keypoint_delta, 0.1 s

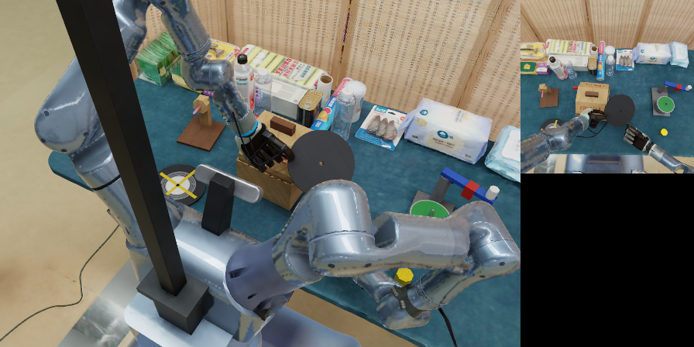R 147 814 613, -11 -58 80, -8 81 58, 31, tips -18 96 117, -36 120 140, -40 79 99, -55 78 85, -68 79 71. L 77 752 690, 90 30 -31, -8 81 58, 5, tips -8 100 108, 11 107 141, 17 79 86, 33 80 75, 51 81 70. Camera 963, 0 76 65, 100 0 0

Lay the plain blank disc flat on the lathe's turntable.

R497486518503504503504497498t500500499i500500500m500500500 L500500500500496497500504503i500500500
